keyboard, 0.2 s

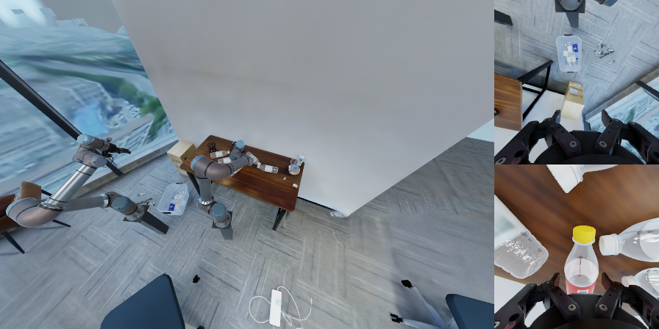R -90 1086 1104, -9 85 53, -99 0 -17, 88. L -1076 863 875, 4 88 48, -100 1 6, 87. Camera 1125, 0 76 65, 100 0 0

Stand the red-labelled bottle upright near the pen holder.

R> f2
